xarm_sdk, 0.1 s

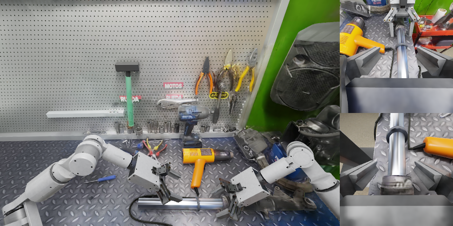R 423 -179 30, 0 62 -79, 100 0 0, 74. L 442 -38 113, -1 -76 -65, -100 1 0, 74. Base. Camera 103 -1 681, 83 0 -56, -1 -100 0
right.set_servo_cartesian([422.8, -179.1, 30.0, -179.9, -38.1, 90.1])
right.set_gripper_position(850)
left.set_servo_cartesian([442.2, -37.8, 113.3, -179.8, -49.4, -90.7])
left.set_gripper_position(850)
base.move(0.0, 0.0, 0.0)

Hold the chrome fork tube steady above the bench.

right.set_servo_cartesian([422.8, -179.1, 29.9, -179.9, -38.1, 90.0])
left.set_servo_cartesian([442.2, -37.8, 113.3, -179.9, -49.4, -90.6])
